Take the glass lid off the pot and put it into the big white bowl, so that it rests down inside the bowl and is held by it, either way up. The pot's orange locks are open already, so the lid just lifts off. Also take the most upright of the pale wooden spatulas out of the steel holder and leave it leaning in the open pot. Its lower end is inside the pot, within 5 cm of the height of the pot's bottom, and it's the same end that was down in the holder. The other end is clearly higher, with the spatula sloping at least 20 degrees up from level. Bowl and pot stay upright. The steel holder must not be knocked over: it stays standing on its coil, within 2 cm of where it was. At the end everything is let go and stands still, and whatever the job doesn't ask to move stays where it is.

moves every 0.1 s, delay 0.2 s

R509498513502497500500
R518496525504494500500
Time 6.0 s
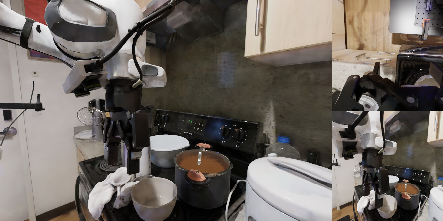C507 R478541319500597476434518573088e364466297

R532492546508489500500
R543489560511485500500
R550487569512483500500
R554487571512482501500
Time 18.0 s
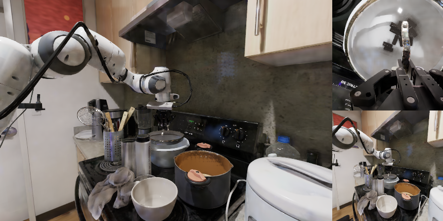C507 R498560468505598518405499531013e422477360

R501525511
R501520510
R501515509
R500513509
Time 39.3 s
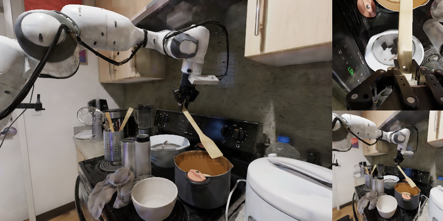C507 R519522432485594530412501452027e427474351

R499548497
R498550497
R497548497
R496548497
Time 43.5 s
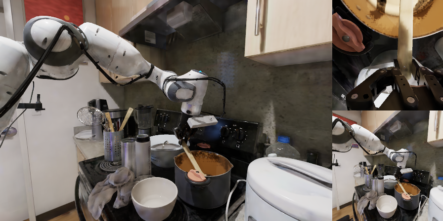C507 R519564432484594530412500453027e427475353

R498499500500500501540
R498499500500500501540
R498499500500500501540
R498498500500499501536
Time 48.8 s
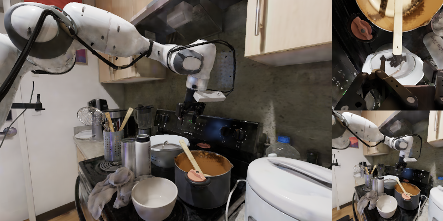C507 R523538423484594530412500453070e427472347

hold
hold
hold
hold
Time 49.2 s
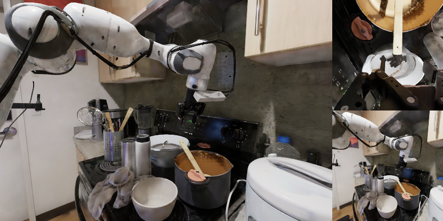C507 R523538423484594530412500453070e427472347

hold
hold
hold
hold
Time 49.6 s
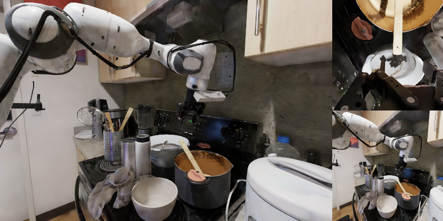C507 R523538423484594530412500453070e427472347

hold
hold
hold
hold
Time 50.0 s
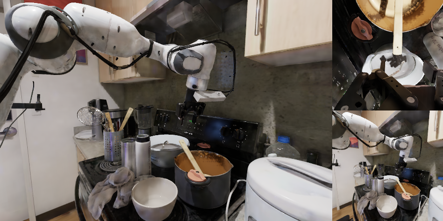C507 R523538423484594530412500453070e427472347

done
